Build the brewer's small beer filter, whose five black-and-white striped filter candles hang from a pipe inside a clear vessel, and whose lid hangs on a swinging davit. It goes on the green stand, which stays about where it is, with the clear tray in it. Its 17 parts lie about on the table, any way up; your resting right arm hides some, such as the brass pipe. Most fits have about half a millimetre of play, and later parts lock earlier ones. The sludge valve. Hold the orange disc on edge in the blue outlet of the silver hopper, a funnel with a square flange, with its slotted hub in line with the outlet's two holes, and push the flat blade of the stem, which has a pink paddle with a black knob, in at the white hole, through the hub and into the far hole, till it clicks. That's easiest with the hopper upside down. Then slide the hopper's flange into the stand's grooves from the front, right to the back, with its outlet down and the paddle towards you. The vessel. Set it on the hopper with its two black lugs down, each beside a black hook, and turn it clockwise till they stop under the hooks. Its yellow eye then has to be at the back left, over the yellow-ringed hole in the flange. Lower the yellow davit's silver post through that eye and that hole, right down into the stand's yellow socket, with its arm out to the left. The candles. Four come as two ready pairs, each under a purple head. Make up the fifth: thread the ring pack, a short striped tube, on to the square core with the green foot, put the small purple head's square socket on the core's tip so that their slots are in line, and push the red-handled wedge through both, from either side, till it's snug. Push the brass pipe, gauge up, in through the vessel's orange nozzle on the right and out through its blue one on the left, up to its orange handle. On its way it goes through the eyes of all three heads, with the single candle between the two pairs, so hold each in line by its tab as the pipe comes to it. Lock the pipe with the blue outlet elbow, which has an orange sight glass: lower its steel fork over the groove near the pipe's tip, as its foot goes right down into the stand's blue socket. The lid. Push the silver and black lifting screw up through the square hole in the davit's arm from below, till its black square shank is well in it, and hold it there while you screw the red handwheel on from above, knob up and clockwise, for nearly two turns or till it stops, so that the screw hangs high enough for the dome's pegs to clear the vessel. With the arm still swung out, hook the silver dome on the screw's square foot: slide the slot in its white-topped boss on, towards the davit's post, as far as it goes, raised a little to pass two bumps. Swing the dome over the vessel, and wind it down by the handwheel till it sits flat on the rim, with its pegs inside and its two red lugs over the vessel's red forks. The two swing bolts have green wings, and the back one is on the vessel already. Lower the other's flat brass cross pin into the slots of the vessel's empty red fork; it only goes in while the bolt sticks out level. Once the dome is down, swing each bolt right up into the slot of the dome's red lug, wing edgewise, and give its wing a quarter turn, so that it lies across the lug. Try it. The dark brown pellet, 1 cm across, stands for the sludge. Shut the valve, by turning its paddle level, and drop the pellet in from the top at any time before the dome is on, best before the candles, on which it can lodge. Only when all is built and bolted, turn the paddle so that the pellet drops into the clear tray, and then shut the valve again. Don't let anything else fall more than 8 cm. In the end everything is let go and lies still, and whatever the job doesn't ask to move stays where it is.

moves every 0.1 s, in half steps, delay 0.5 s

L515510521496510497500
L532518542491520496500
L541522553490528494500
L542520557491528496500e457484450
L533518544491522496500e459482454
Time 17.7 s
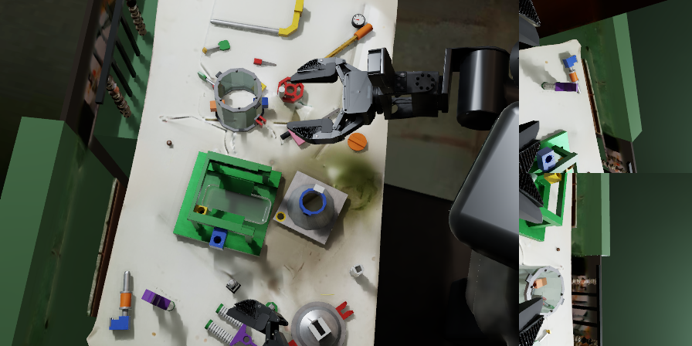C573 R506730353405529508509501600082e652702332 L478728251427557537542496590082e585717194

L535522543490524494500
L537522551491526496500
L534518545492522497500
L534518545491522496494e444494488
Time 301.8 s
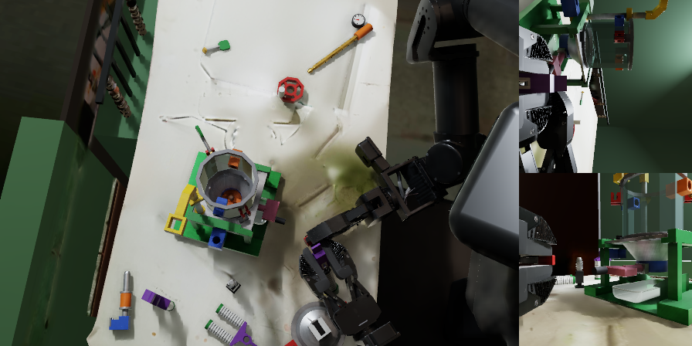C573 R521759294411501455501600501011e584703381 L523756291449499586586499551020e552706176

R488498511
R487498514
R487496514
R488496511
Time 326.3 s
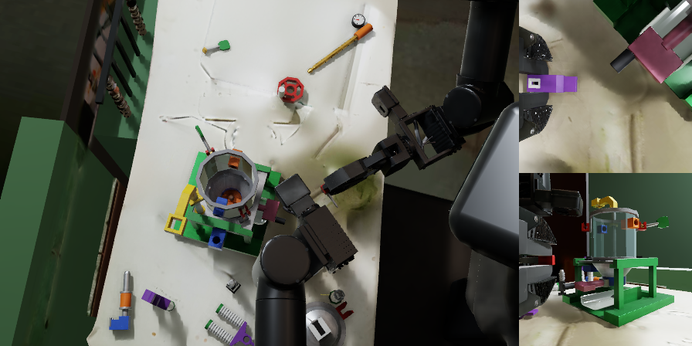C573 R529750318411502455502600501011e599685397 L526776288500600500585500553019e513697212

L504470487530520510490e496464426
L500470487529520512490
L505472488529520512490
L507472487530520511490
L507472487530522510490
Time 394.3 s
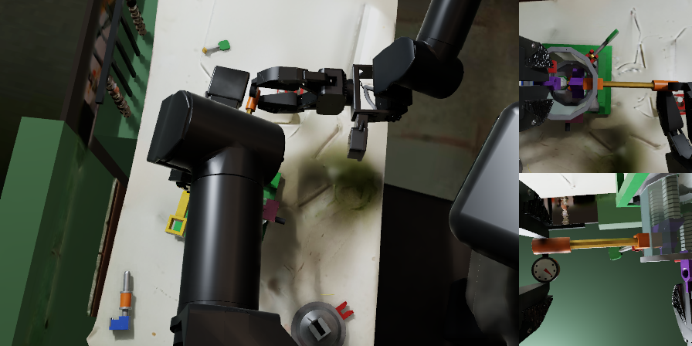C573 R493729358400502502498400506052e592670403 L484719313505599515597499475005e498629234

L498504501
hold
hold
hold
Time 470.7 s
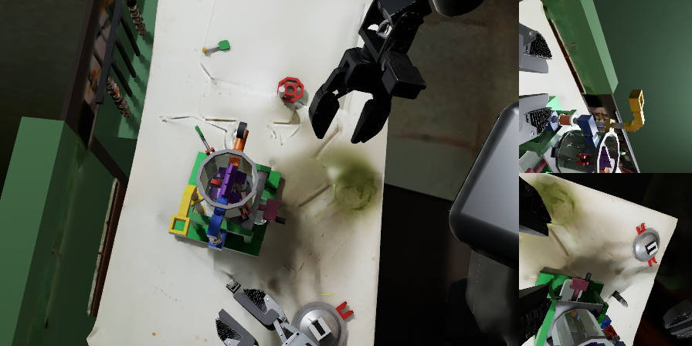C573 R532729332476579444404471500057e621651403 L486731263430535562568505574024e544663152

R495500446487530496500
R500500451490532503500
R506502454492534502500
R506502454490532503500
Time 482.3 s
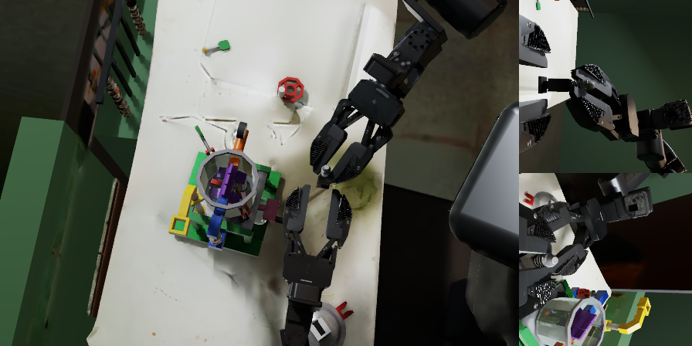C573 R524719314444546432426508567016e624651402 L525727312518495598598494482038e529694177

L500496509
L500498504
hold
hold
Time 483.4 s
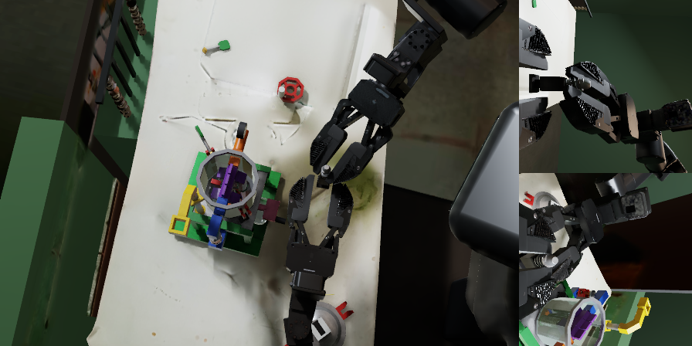C573 R524719314444546432426508567016e624651402 L527727316518494598598494481032e528695179

L500500500500500500490
hold
hold
hold
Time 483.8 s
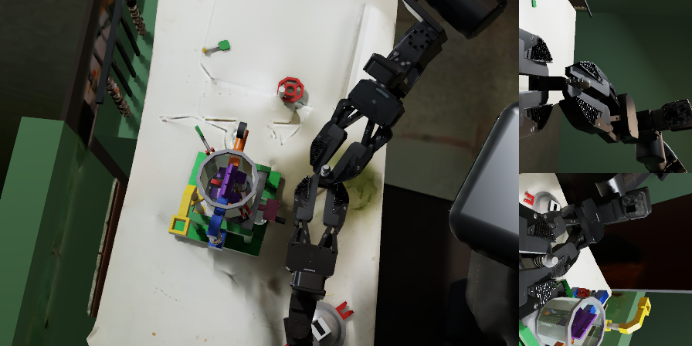C573 R524719314444546432426508567016e624651402 L527727316518494598598494481016e528695179

hold
R500498500500500500514
R500498500500500500514
R500500500500500500512
R502500499500500500505
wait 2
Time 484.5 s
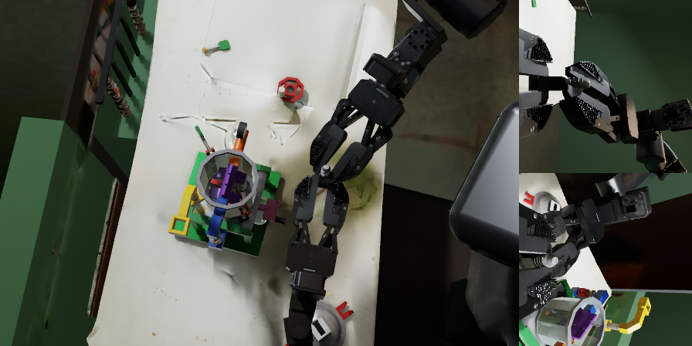C573 R524719314444546432426508567016e624651402 L527727316518494598598494481016e528695179

hold
hold
hold
hold
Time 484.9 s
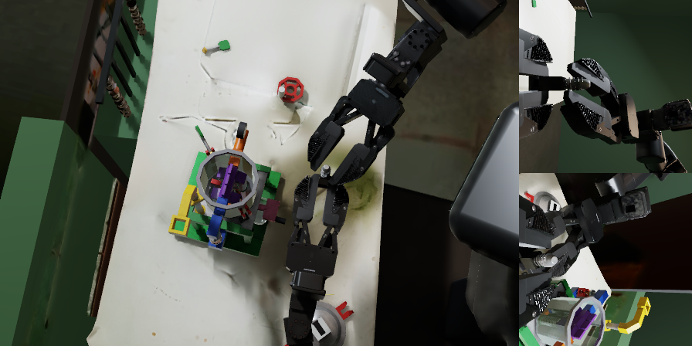C573 R524719314443546432426508567028e624651402 L527727316518494598598494481016e528695179

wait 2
R509494509 L492504488
R516488519 L482508478
R518484527 L467508456
R521482528 L461506441501498502490
R516486523 L464506447
R507504532502510499506 L465504448503500501490
R502520544503516496506 L460502444
R502530548504518494500 L453506439
R499522534502514495500 L470502459
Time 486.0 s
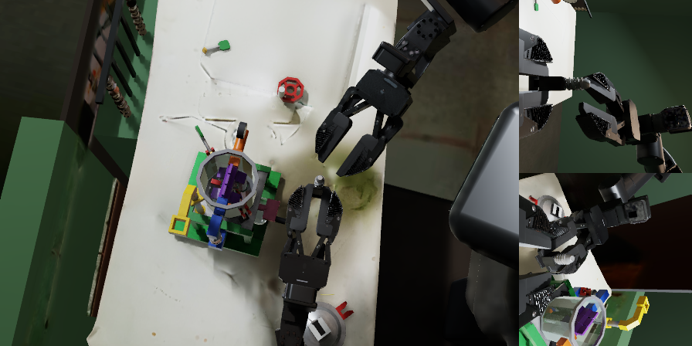C573 R527717317444546431426508566028e631650399 L524727312519494598598494481016e528694178

R497528533502516495507 L466502464503498501490
R493538544504520494506 L457500455
R494546550505522493505 L446506447503498501490
R496530531504514494500 L464502464
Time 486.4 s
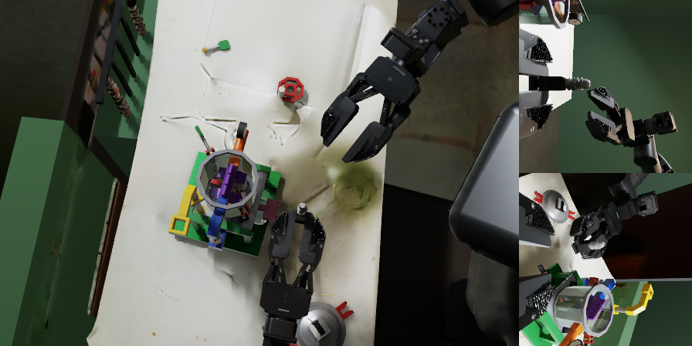C573 R530717325440548436431508572033e639647395 L515728299519492598598495480016e529690173

R497530529502514495507 L459504472
R492538542504520494507 L447504466503500501490
R493548548504524491505 L430504464504500503490
R498532530502514495500 L456502480
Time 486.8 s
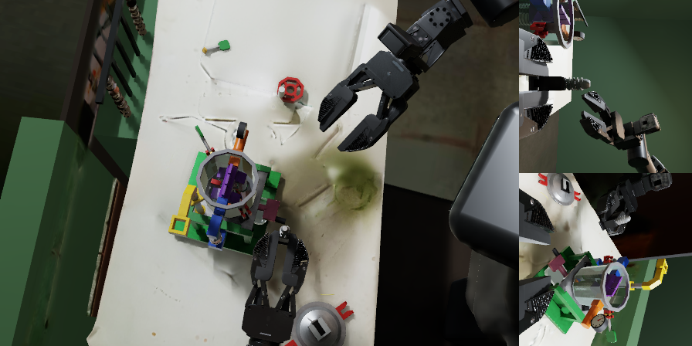C573 R529722331435551444439509579038e641647394 L509728292519491598598496480016e530689171

R497530529502514495507 L453502488
R490538543504520494506 L442506487503500501490
R490544547504522494505 L425506484505498502490
R494530532503514496500 L453504490
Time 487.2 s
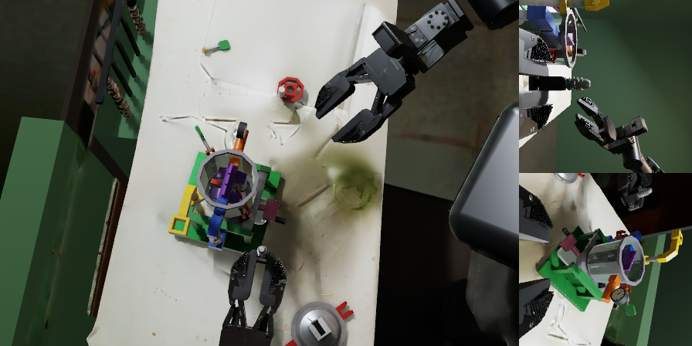C573 R527729339430555454450509586044e640648394 L500729284519489598598497480016e529689172

R496530531503514496507 L452504493e478508531
R490538543504520495507 L437506491503500501490e473512548
R491546549505524493505 L425506493
R495528530502514495500e491514505 L455504500
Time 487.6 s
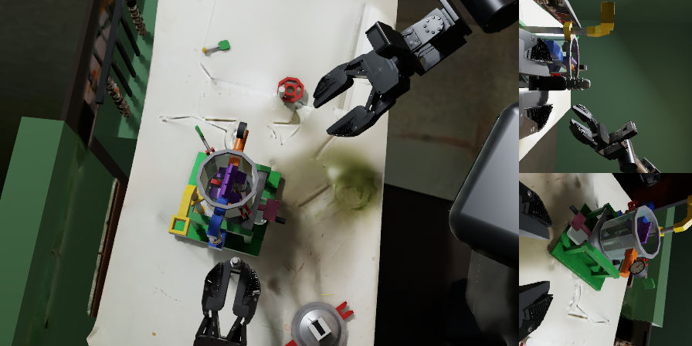C573 R526737348426559467465509593050e638649396 L488730279520488597598498479016e526691177

R494530532502514495507e488516506 L459502499501500502490
R490542550504522494506 L450506494503502501490
R491544549505522493505 L443502498
R492542547505522493508 L469500500
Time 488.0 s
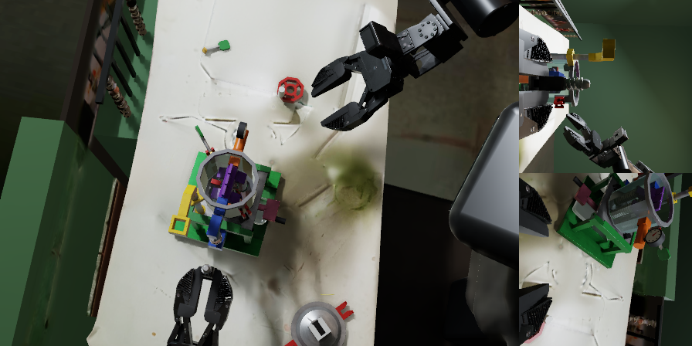C573 R524744355425562478478507597056e634651398 L476732277520486597598499479016e522694185

R491540545504520495507 L489500501
R493536539504518495505
R497530533504514494500
R495522525503510496505
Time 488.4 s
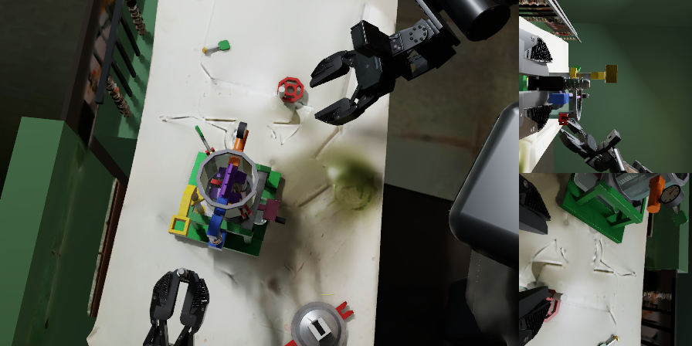C573 R523751362425565488489506599061e631653399 L468733276521485597598499478016e519697195

R495518525504510498505
R497518520501508497500
R499516516501506497500
R498512514502506499500
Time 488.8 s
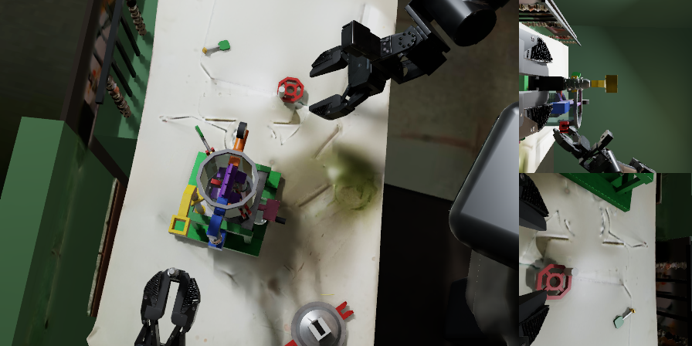C573 R522759371428569502506503600069e622655403 L464733276520485597598500479016e517698199

R499512512501506497500
R502514513503506496500
R500512513
R501510511501504497500
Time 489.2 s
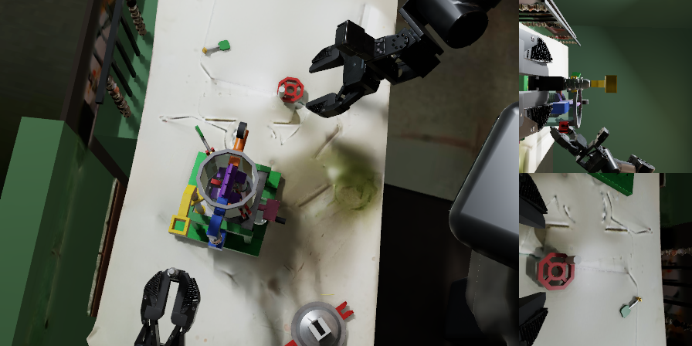C573 R521762375429570507512502599073e617656404 L464733276520485597598500479016e517698200

R502508508
R499504503
R502502504
R502502504
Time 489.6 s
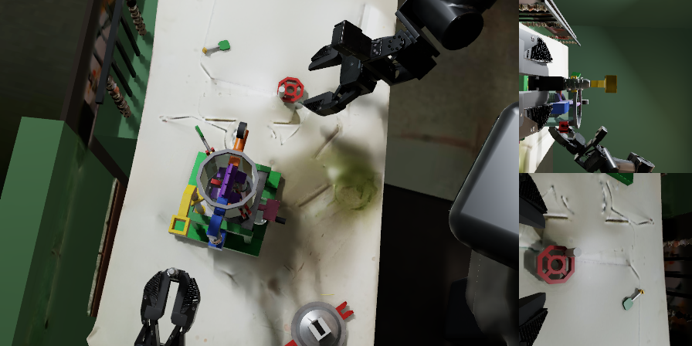C573 R520764377430570511515501599073e614656405 L464733276520485597598500479016e517698200

R502502504
hold
hold
R488518504
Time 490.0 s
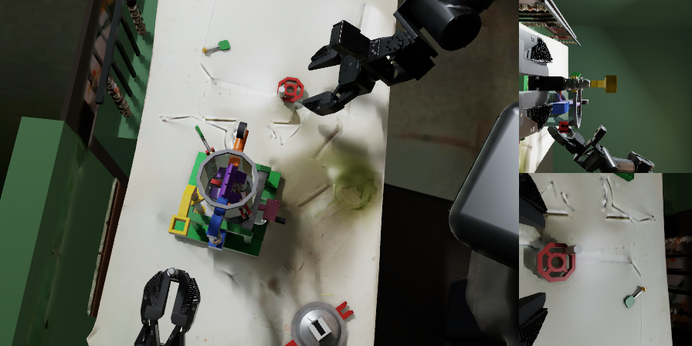C573 R520765378430571512517500599073e612657405 L464733276520485597598500479016e517698200

R479530506
R479532508
R487528509
R494518505
R494514505503500501495
R492514506501500502495
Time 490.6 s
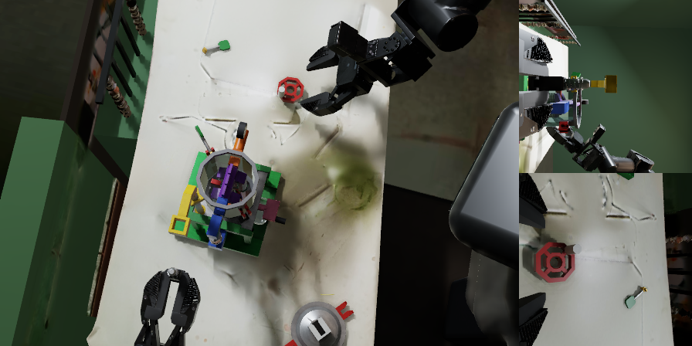C573 R518767378430571512517501599073e609657405 L464733276520485597598500479016e517698200

R491514505
R491514505
R487510505
R487510505
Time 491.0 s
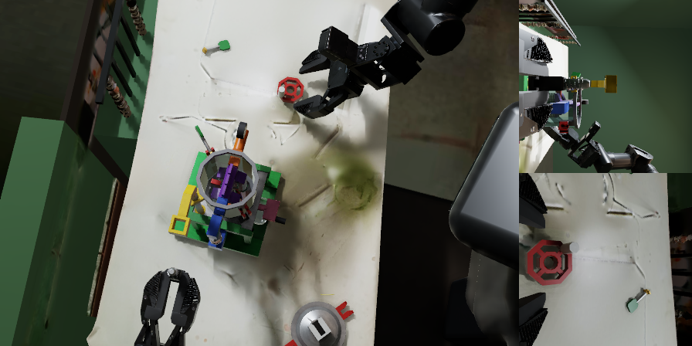C573 R515771379430571512517500599073e601659406 L464733276520485597598500479016e517698200

R490506503
R496502502
hold
hold
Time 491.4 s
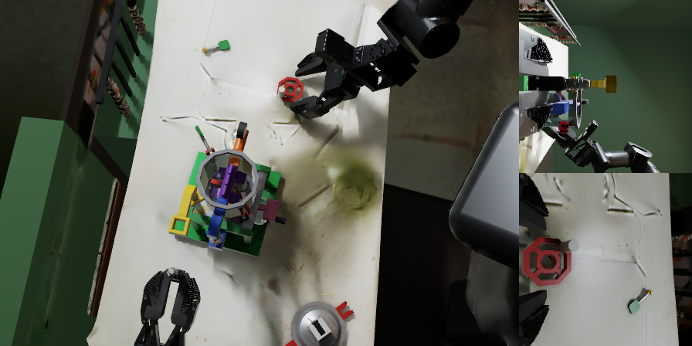C573 R514774379430571512517500599069e597660406 L464733276520485597598500479016e517698200

hold
hold
hold
R498500501500500500473
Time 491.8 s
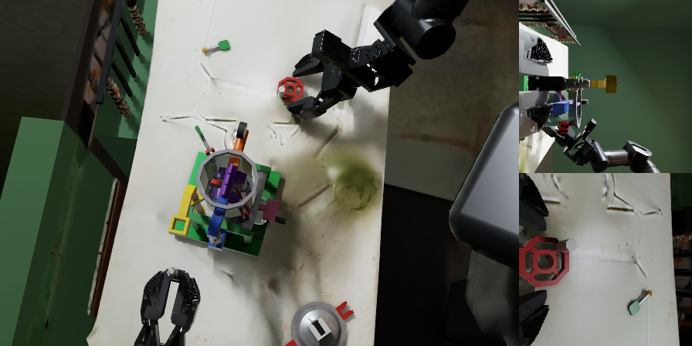C573 R513775380430571512517500599069e595661405 L464733276520485597598500479016e517698200

R498500501500500500473
R498500501500500500478
R500500500500500500487
R500500500500500500487
R500500500500500500487
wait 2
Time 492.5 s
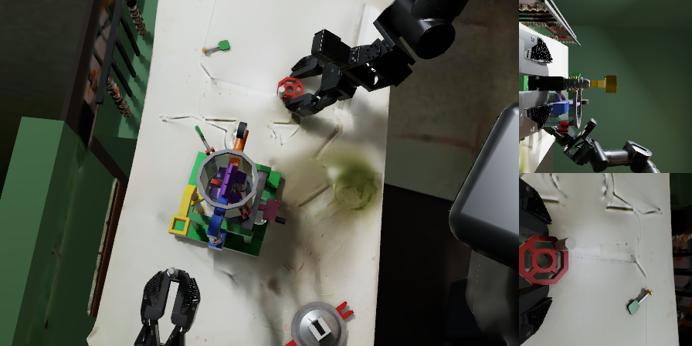C573 R512775380430570512517500599056e596660405 L464733276520485597598500479016e517698200

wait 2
R498470496 L506500524
R497440495500498500490 L511502548
R489444492 L515502542
R480446479498496501490 L511496535
R478440466499492498490 L507494535501500502490
R470426464500490500490 L512492537
R470428464500490500490 L511490535
R471428461500490500490 L511488530
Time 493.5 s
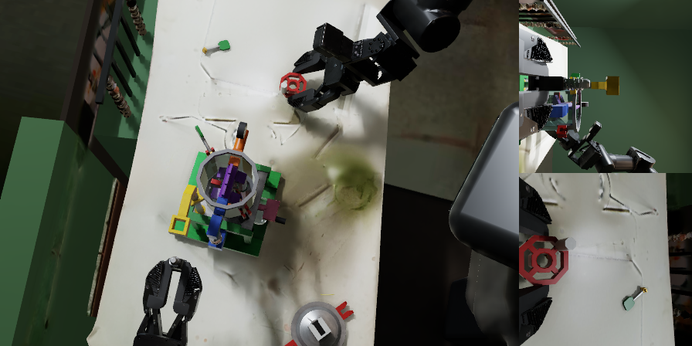C573 R514770380431571512517499599056e601658406 L465733281519485597598499480016e517698200

R470430459500490500490 L506488524
R470430459500490500490 L504494512
R471430461500490500490
R472430463500490500490
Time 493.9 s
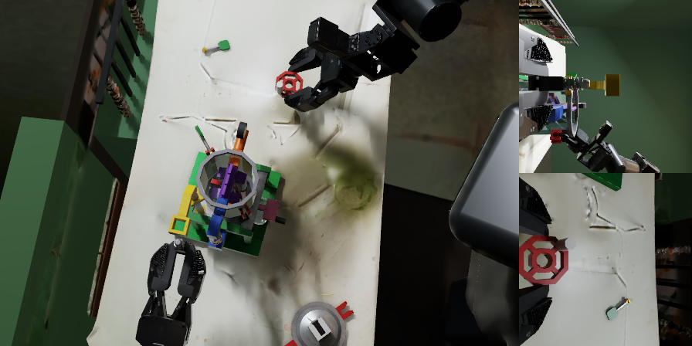C573 R511758375432573508511500599056e609655406 L467732289520484597598500480016e517698201

R472430463500490500490
R473430460501488502490
R473432460503488501490
R474434462502490499490
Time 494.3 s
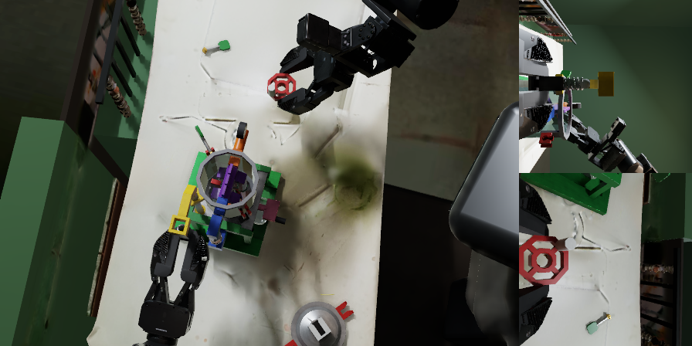C573 R506746367434575503505500600056e610654406 L468730293520484597598500479016e516698201

R472430463502490499490
R473432464502490499490
R473432464501488502490
R472434467501490502490
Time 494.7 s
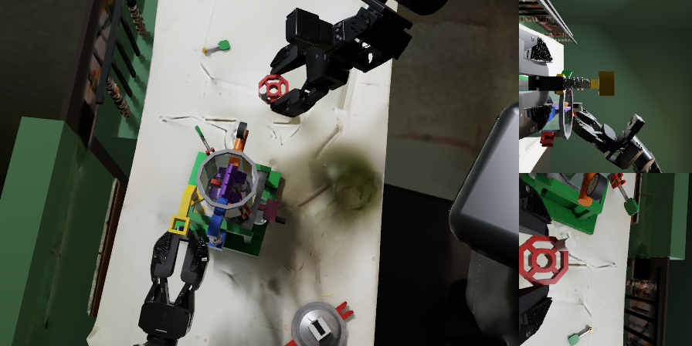C573 R502733359435576498498501600056e607651406 L468730293520484597598500479016e516697201

R474434466502490499490
R471436465502490499490
R468436464503490501490
R470440464503490501490
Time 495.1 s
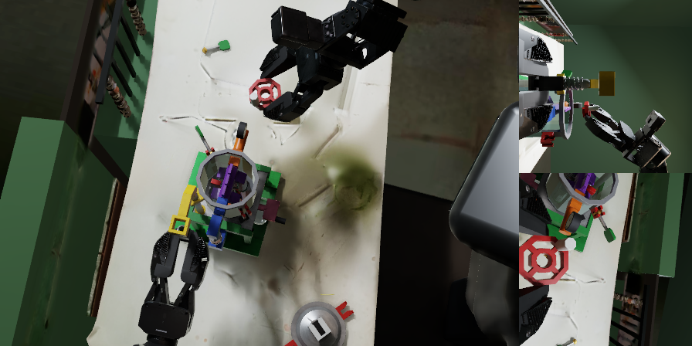C573 R498721351438578494491501600056e599646406 L468730293520484597598500479017e516697201

R469446457501490502490
R467452452502490504490
R467456449501488502490e452450477
R466462446500488504490e453452474
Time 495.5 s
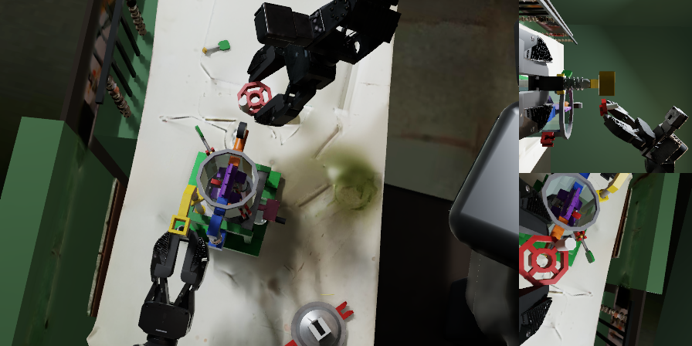C573 R494709343440579489484502599056e590639405 L468730293520484597598500479017e516697201

R462472447501490506490
R467480443499490503490
R465484439500490504490
R464490438500488504490
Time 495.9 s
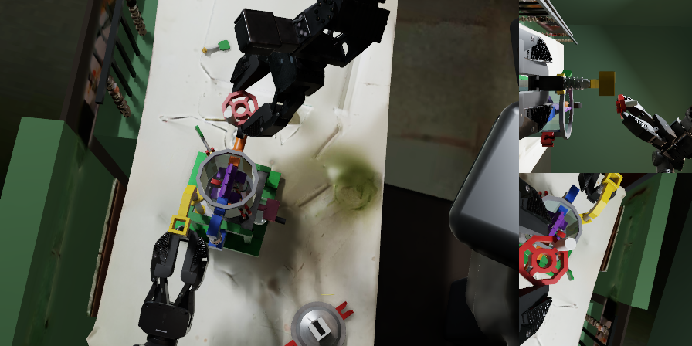C573 R488699333441579484476502597056e580632402 L468730293520484597598500479017e516697201

R466496439498488505490
R463496440499490507490
R466500437499490507490
R465500435498488505490
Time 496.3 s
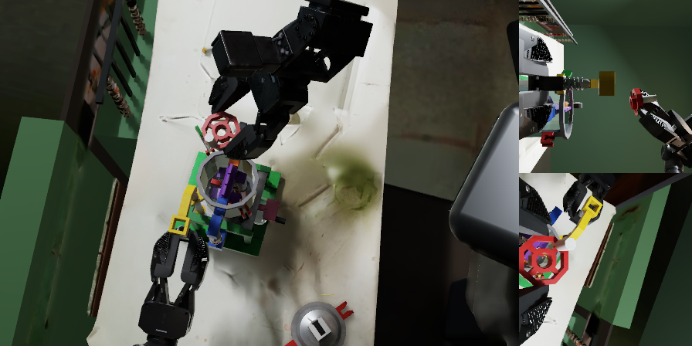C573 R481694321440577479469502595056e570624397 L468730293520484597598500479017e516697201

R467500440498490505490
R470498450500492504490
R476500458500492504490
R478498466500494504490
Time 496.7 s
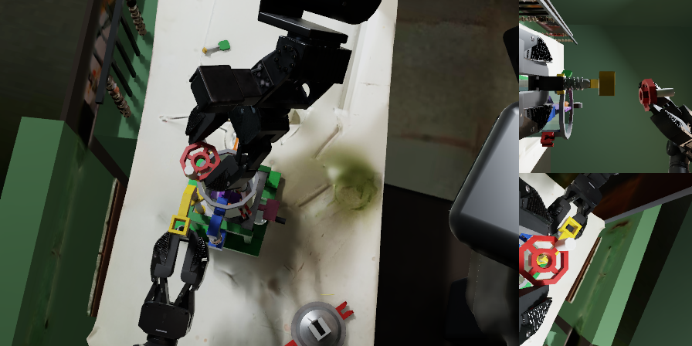C573 R475693310439575474462501593056e561622391 L468730293520484597598500479017e516697201

R484500472
R490500485
R495506491499498503490
R495512491
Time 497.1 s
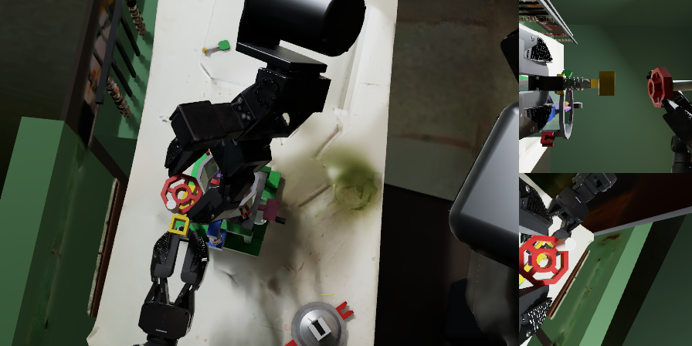C573 R468693297439572469455500589056e552621384 L468730293520484597598500479017e516697201

R500518491
R501518493
R497516495
R497514495502498499490
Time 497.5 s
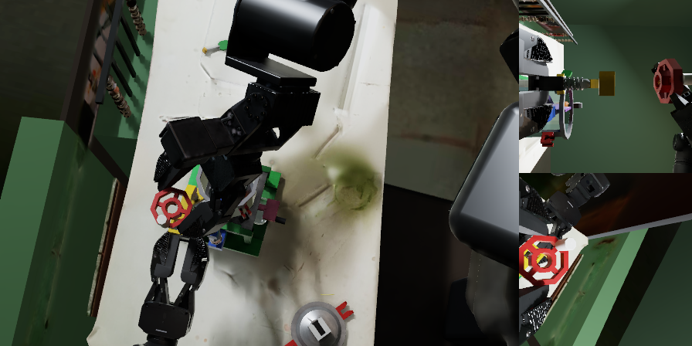C573 R465693292438571467453500588056e548621380 L468730293520484597598500479017e516697201

R496514497
R497510499
R500506500
hold
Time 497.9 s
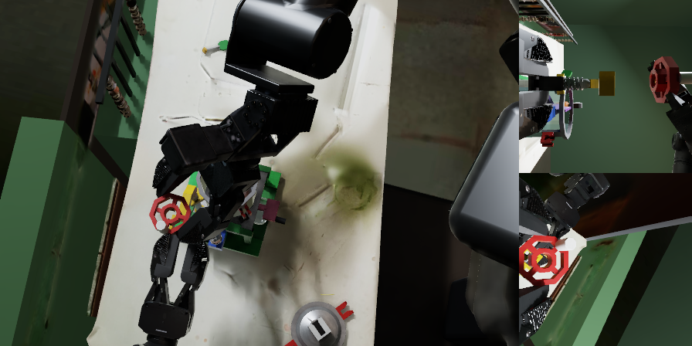C573 R465695290438571466452500588056e547622380 L468730293520484597598500479017e516697201

hold
R503518501501500502490 L500496500
R505530502 L500492500498500501490
R512534501 L500492500
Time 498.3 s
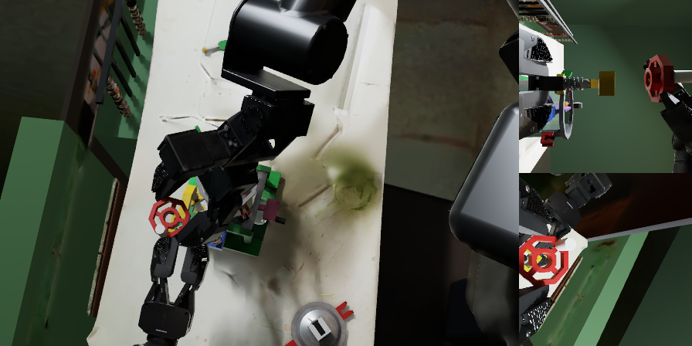C573 R464697290438571466451500587056e546623379 L468730293520484597598500479017e516697201

R507526501 L499494498
R505522502 L500496500
R505522502 L500496500
R505518502501500502490 L500496500
R505514502
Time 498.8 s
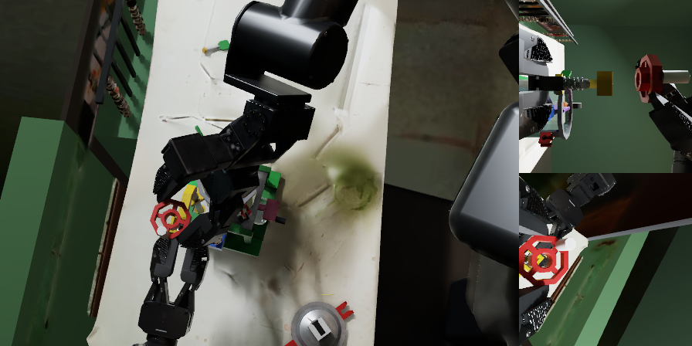C573 R464700290438570466452499587056e545625379 L468729293520485597598500480017e516697199

R505516502
R503516501
R503514501
R503508501
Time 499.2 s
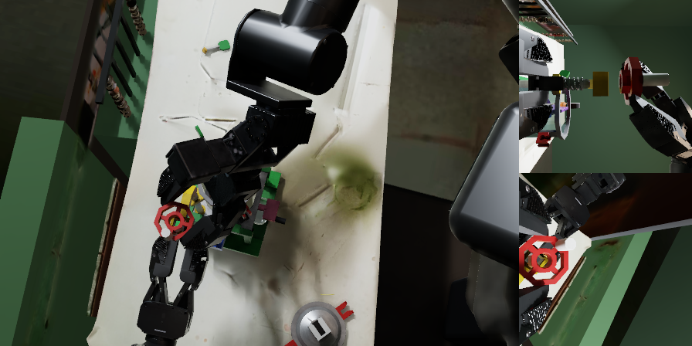C573 R465704290437570466452499587056e545627380 L468728293520485597598500479017e516696199

R502504499
hold
hold
hold
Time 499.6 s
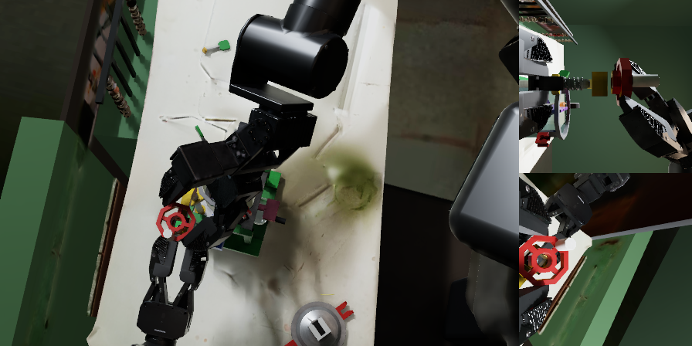C573 R465706290437570466452499588056e545628380 L467728293520485597598500479017e516696198

hold
L500496500
L500494500
L500492500
L502490499
L502492499
L500492500
L500488500
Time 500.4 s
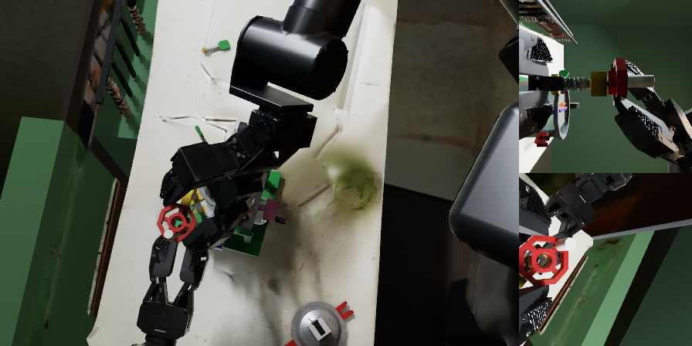C573 R465707290437570466452499588056e544629380 L467728293520485597598500479017e516695198

L500488500
L500488500
L500488500
L500488500
